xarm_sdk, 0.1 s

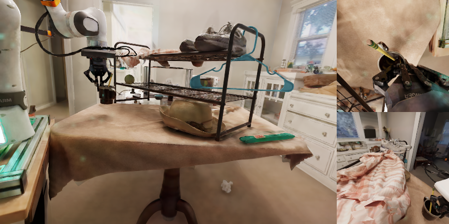R 295 248 136, 2 0 -100, -99 16 -2, 7. Camera 201 -662 247, 46 86 -23, 89 -45 6
arm.set_servo_cartesian([294.8, 247.8, 135.9, -179.0, 0.4, -99.3])
arm.set_gripper_position(71)

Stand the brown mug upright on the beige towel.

arm.set_servo_cartesian([302.5, 259.7, 111.8, -177.6, 1.0, -98.8])
arm.set_gripper_position(0)
